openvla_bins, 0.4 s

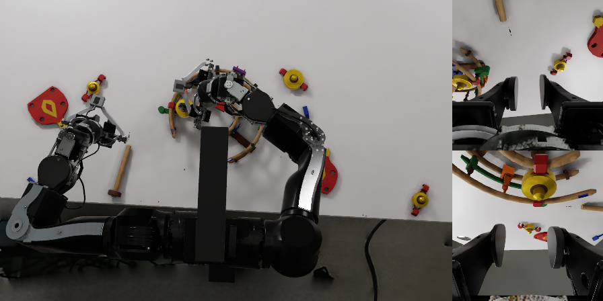R -105 -140 1455, -63 -5 77, -23 97 -12, 51. L -310 -72 1439, 12 -30 95, -96 -28 3, 30. Camera 1560, 0 -15 -99

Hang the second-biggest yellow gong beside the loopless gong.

130 134 143 127 130 127 157 128 128 128 128 128 128 96
